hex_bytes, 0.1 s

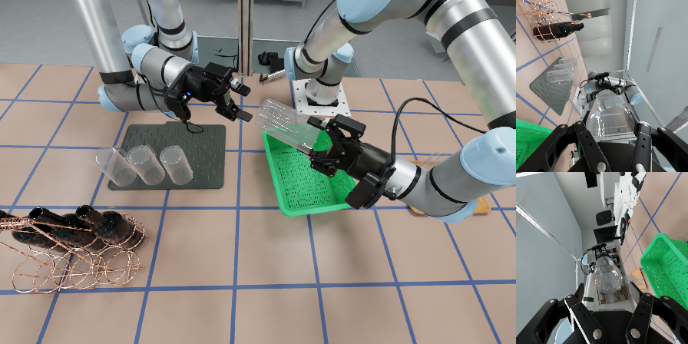R 3 356 377, 86 0 -50, 8 99 14, 88. L 121 360 306, -86 0 51, 8 -99 14, 75. Camera 710, 5 86 50, 100 -6 0

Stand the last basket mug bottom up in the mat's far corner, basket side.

7F98138418187FB804000800800800800800800988
